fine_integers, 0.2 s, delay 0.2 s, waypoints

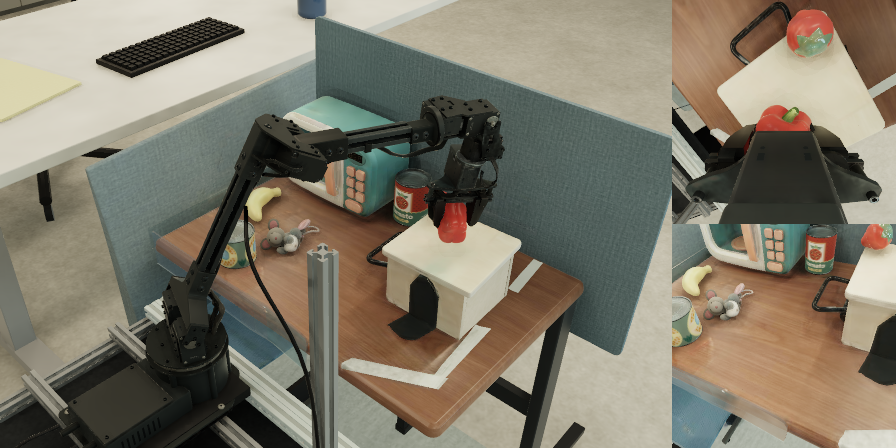R 367 -129 159, -9 11 -99, 86 -49 -14, 48. Camera -337 -606 734, 58 58 -58, 71 -71 0
36693,-12917,15920,-25923,-15038,340,4767

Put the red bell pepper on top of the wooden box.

36553,-13625,13920,-26280,-14981,764,4075
